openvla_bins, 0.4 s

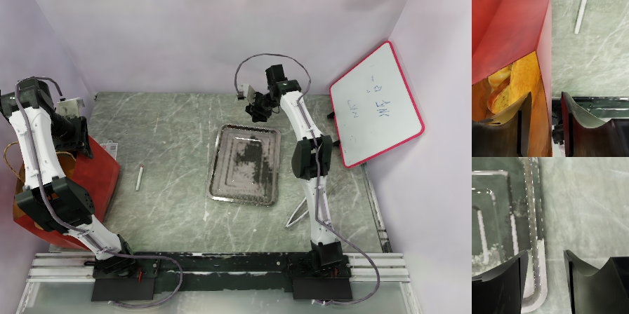R 74 -166 1123, -60 17 78, 15 -94 32, 34. L -450 -7 844, 5 30 95, 99 -16 0, 30. Camera 971, 3 -51 -86

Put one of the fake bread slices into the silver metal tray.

128 127 127 129 128 128 99 128 129 128 128 128 128 87
